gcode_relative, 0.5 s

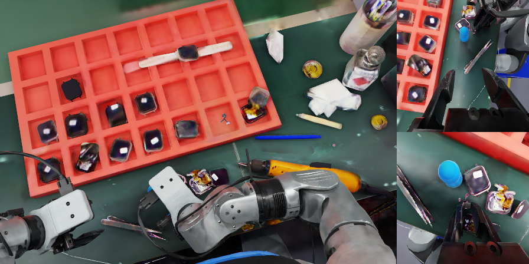R 178 30 12, 34 15 -93, 40 -92 0, 14. L 188 182 85, 9 -57 -82, -98 -18 2, 48. Camera 102 14 716, 29 -8 -96, -26 -97 0

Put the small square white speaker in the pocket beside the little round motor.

T1 G91 G1 X-0.6 Y0.5 Z19.2 A0.0 B0.0 C0.0 S0.0
T2 G91 G1 X0.0 Y0.0 Z0.0 A0.0 B0.0 C0.0 S47.8
